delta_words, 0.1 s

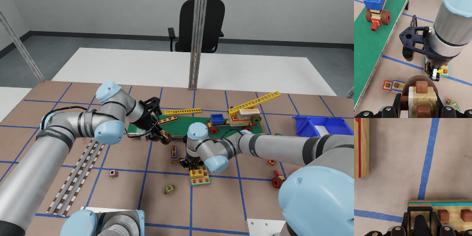R 89 857 439, 1 100 1, 99 -1 11, 31. L -56 627 473, 52 85 9, 24 -5 -97, 43. Camera 897, 1 74 67, 100 -1 0

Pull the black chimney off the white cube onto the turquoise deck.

R close 26 L right 0 tipaway 0 close 40
